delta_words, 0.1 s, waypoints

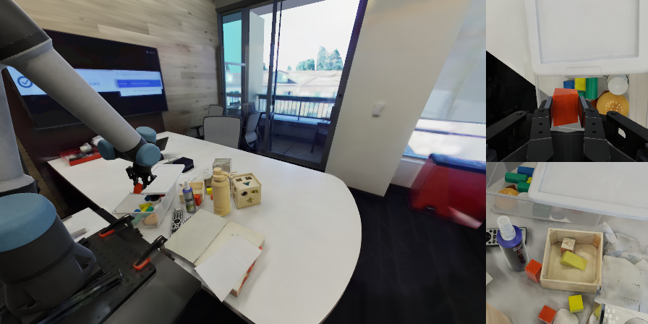R -503 453 688, -39 92 9, 92 39 -4, 29. Camera 646, 0 43 90, 100 0 0

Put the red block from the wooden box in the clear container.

R left 36 down 5 near 46 tipnear 1 ccw 4 close 29
